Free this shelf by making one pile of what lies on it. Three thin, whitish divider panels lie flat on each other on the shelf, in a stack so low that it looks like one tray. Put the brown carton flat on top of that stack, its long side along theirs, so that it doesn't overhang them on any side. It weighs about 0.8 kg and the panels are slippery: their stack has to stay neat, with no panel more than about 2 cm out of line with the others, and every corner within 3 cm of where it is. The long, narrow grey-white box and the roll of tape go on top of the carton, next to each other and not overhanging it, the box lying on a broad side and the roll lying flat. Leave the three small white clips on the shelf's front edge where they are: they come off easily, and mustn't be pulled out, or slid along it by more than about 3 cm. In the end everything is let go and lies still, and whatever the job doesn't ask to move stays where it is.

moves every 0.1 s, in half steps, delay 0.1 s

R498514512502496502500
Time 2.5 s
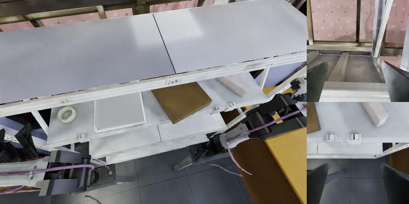C561 R634649333478556580597504523087 L375629290483556582403505477087

R496526524501492506500
R496546552505486507500
R494560576509482507500
R488570601512478512500
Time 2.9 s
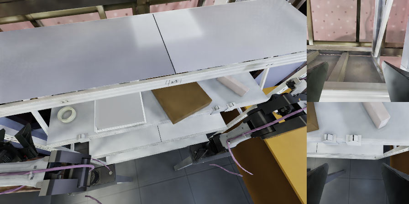C561 R635655337474556579596504528087 L375629290483556582403505477087

R484572615514476514500
R484564629514474514492
R483554633514474512492
R482544639513476510490
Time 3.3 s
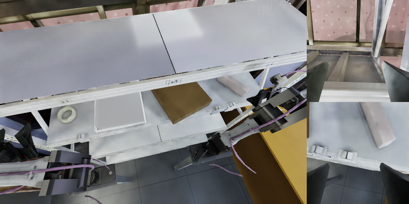C561 R634669356460551576590504544082 L375629290483556581403505477087

R485532645513478508494
R482520649511478506493
R479514648509480507500
R479508630507484505500
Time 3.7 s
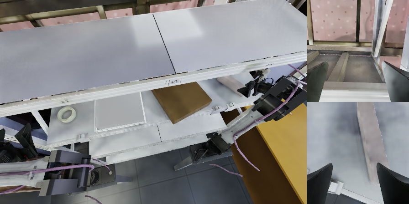C561 R631679379448547572582503557072 L375629290483556581403505477087

R480500612505486505500
R490488573504492503500
R498482548506496501500
R502480525
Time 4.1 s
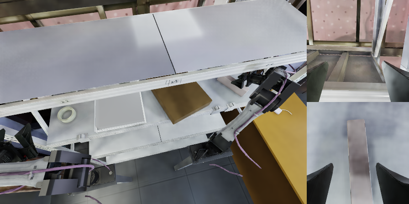C561 R628683395442546567577504563071 L375629290483556581403505477087

R505482519
R503484517
R503484517
R501484516
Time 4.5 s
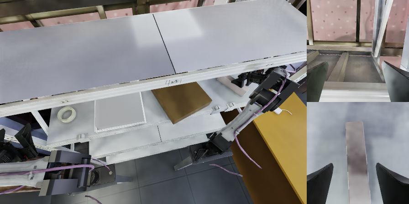C561 R628682395442546568578504563071 L375629290483556581403505477087

R501484516
R500486512
R499492508
R497496504
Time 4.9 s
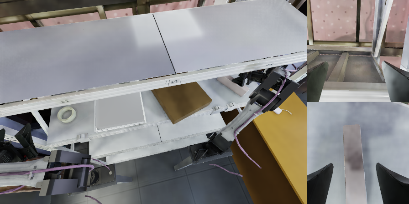C561 R629681397443545568577503563071 L375629290483556581403505477087

hold
hold
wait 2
R500512500498498500500
R500524502498496500500
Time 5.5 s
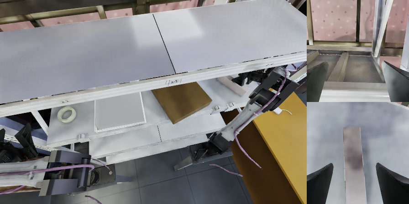C561 R629680397442544568577503564071 L375629290483556581403505477087

R498544500498494500500
R498558500500490498500
R498552498503490494500
R500544500505490493500
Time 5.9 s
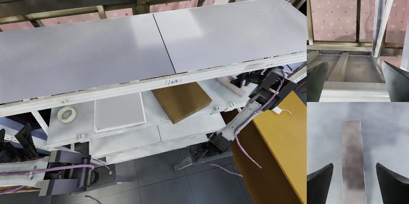C561 R628687397440545566576505565071 L375629290483556581403505477087

R500522500505492493500
R500512500505494493500
R500504500505496495500
R500500500503496494500
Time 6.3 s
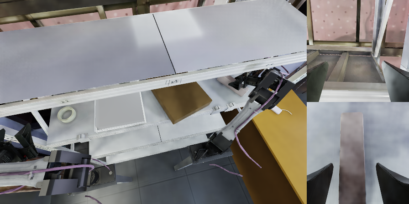C561 R628692397439545565574503567071 L375629290483556581403505477087

hold
hold
hold
hold
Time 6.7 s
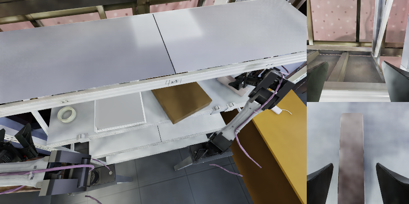C561 R629691398439545565573501568071 L375629290483556581403505477087

R500500498500500500460
R502500498500500500460
R500500498500500500460
R502500500500500500466
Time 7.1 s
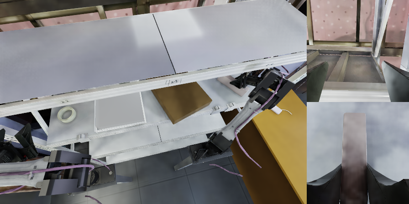C561 R628691397438545565573501569033 L375629290483556581403505477087

R502500498500502500469
R502500500500502500469
R502500498500502500469
R504488501502502498490
R504474501505500497490
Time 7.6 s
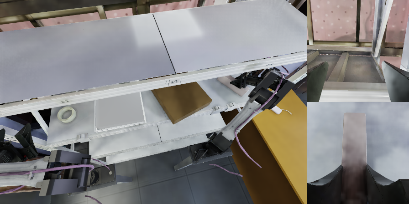C561 R628692398438545565573501569031 L375629290483556581403505477087

R504448503507500491490
R505422505514500486490
R507414505515500484490
R505408505516500486490
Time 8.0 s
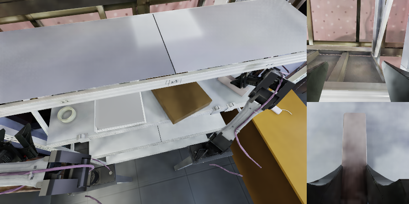C561 R629690398439546565573499569031 L375629290483556581403505477087

R503422505516500490490
R501438504511500492490
R500446502511500494490
R500448502511500496490
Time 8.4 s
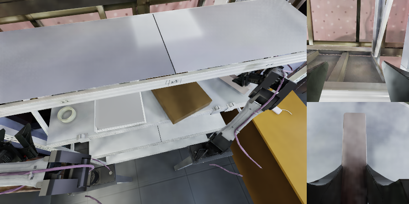C561 R630686398441546566573495569031 L375629290483556581403505477087

R500448502511500496490
R500448502511500496490
R500452502509500495490
R498468502506500499490
R498488500
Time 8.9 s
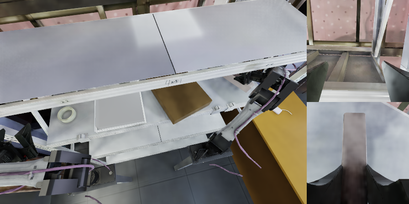C561 R630681399442545568572490568031 L375629290483556581403505477087

hold
R498506500
R498506500
R498506498
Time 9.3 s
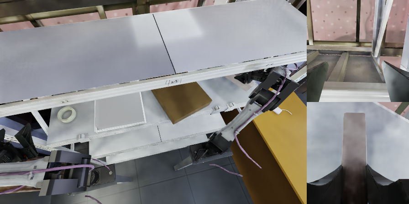C561 R630679399442544568572489568031 L375629290483556581403505477087

R500506498
R500506498
R498506500
R500506500
R500506500
R500506500
R490506496497500504490
R481504493497502506490
R458506483496504515490
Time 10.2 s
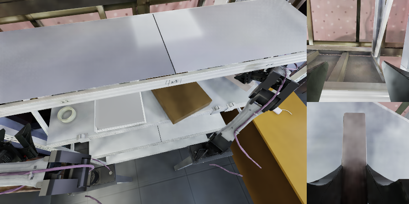C561 R629680399442544568573491568031 L375629290483556581403505477087

R441500478495504521490
R415480472491506529490
R399466472491508533490
R382456465483510542490
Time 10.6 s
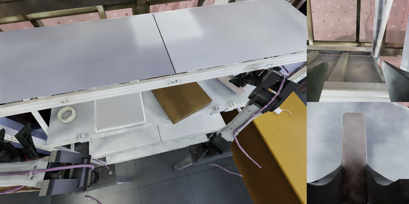C561 R621683395439540569575501566031 L375629290483556581403505477087

R372452462476510547490
R367448461470510552490
R362446462465510553490
R360448464459510554490
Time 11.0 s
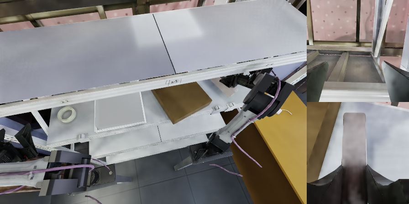C561 R601676390435533568576520562031 L375629290483556581403505477087

R360452462455508556490
R361464460453508555490
R363472460451508555490
R365488458444508558490
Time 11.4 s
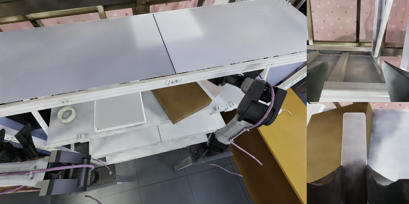C561 R578668385428526564568545558031 L375629290483556581403505477087

R371502459440510557490
R392530465437512555490
R411550472433514552490
R446560483439516541490
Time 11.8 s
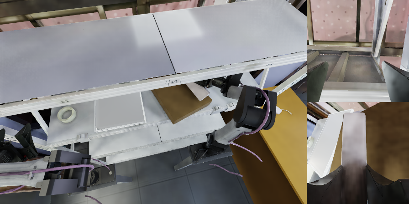C561 R556666379420518558552571548031 L375629290483556581403505477087

R469572491442516531490
R490562498456514519490
R497548504470512509490
R503530509485510504490
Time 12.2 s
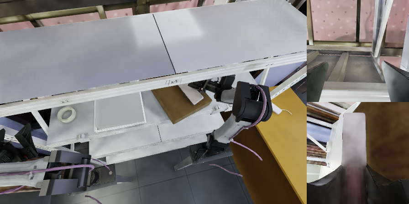C561 R551673376419519555540588528031 L375629290483556581403505477087

R506518513494510499490
R506516511496510497490
R506516511496510497490
R506516511496508497490
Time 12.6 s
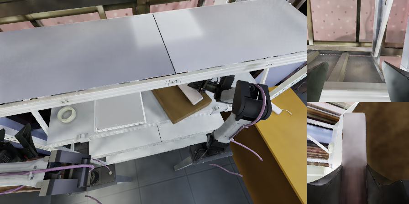C561 R551674377419519556539589525032 L375629290483556581403505477087

R507516509496508497490
R507518509496508497490
R505518509496508497490
R505516507496508497490
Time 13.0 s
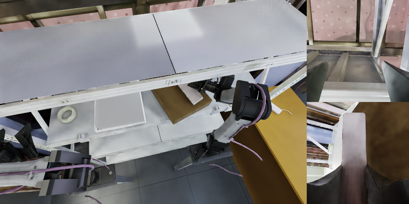C561 R551674377420520556539589525032 L375629290483556581403505477087

R503512505496506497490
R502508500
R500504500
R498504498
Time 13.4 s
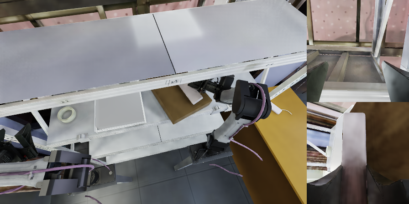C561 R552676378422521559541588522032 L375629290483556581403505477087

hold
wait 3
R498500498500498500518 L509506507499504504500
R498500498500498500518 L518512515501508508500
R500498500500498500515 L543528535499522520500
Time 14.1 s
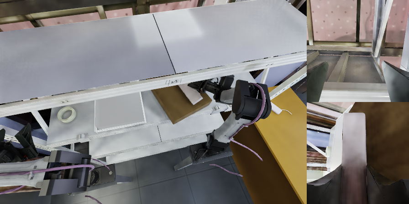C561 R552676378422522559541589522041 L375629290483555582403504477087

L565538553500532528500
R509490507 L588550569500542538500
R518482513 L602560575499548542500
R534468526506500499500 L612568574497548542500
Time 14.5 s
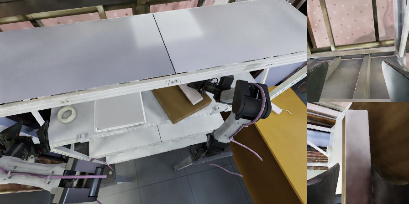C561 R552677377422523558540590518049 L385636300489552585402483498087

R545456533511500498500 L610574572496548540500
R557458537509504493500 L606578569494544538491
R557464535507504491500 L602580569494540538491
R556478529506506489500 L599584568492536537484
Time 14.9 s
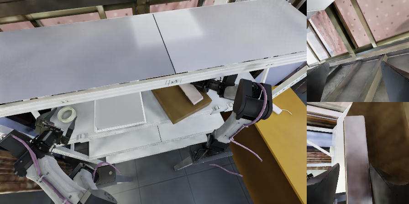C561 R557675380422526557539591512049 L406646314504548587417453530081

R557486525504510486500 L595582568492530539489
R560496520498512486500 L593578567492524539485
R562500520497514483500 L588578569492520539490
R566500521497514481500 L589576567492514539485
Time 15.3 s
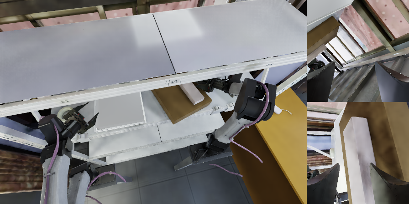C561 R564675381425532558541591503049 L427657327518549585442436550062

R566500519495514479500 L591572567494510540490
R564502516493514479492 L595566564498506538487
R565504514493514479492 L594560561500504538491
R563510510491514478492 L596552562503500535487
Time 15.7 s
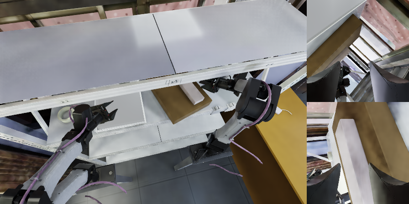C561 R571675381430541558545589491044 L449669337524555580465428560045

R562516508489514478500 L599536568507500533492
R560522505489514480493 L606516575515498531494
R560526503487514480495 L611512576518498529500
R559528501485514481500 L614518575516498527500
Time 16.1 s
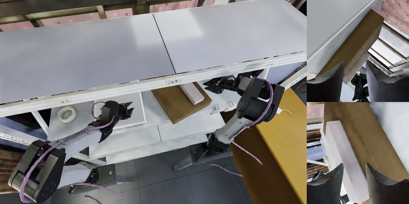C561 R577678379436551558549584479035 L470680345521559578483424563034

R559528501485512479500 L614520573516498527500
R558526503485510481500 L608516570517498523500
R556522503487510482500 L603512565517498523500
R550518506491508482500 L578504555515496519500
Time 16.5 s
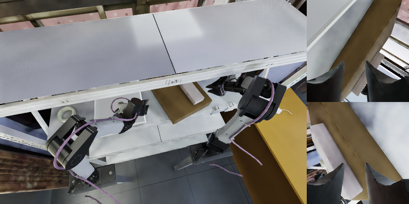C561 R583683377442561554552579467034 L491687354518559579496420561033

R541512507494506485500 L558498544514496514500
R533504509498504488500 L526494528511496510500
R527500508500502490500 L511492520509496507500
R525498510501502492500 L506490515507496505500
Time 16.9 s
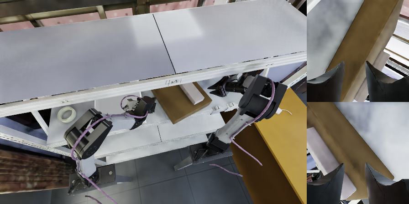C561 R586686377446566552554575462034 L500689359515557581501418557033

R522498512503502492500 L506486515508496503500
R521498509503502492500 L508486513508496503500
R521496509503502494500 L508486513508496503500
R517496509503502494500 L507488509
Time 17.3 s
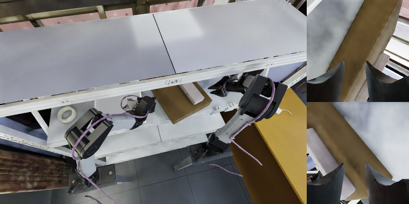C561 R587686377447567552555574462034 L500689359514556582502417556033

R511498506 L503492507
R504500501 L501496504
hold
hold
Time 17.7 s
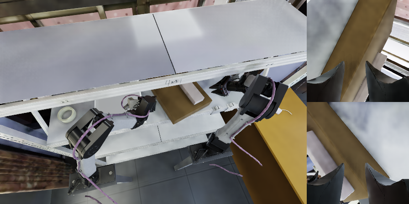C561 R588685378448568553557573462034 L500688360512554583502416554033

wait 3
R498512498497500504500 L500514498496502501500
R497526495493500505500 L498526498493502503500
R493542491489500508500 L496540497491500505500
R490550488486500510500 L496548497491500507500
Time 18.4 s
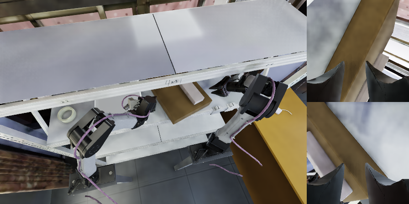C561 R589688378448568551556573460034 L500690361511555583503417555033

R482544485486500510500 L504544501491500505500
R475538480489500508500 L510536504493500505500
R463522476493498509500 L526518504494504499500
R452516470492498511500 L540504500497508495500
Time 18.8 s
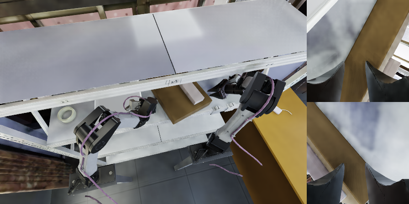C561 R588694377446569548553572456034 L501696361510559580506419558033

R444506469492496515500 L549484496500512490500
R440494472495494517500 L560472493500516486500
R446490469497496518500 L559464497501516482500
R445490463495496517500 L561458499503516480500
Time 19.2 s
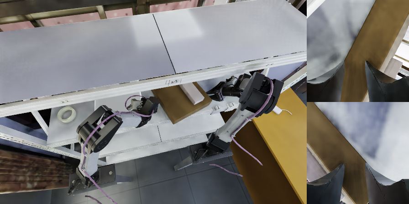C561 R584696374443569545552572454034 L503697362509559580506419559033

R445490451495502517500 L556456507505516481500
R445492439493506517500 L552454514505516481500
R441492424491512519500 L554456519503518480500
R434492417490516523500 L553458521503520480500
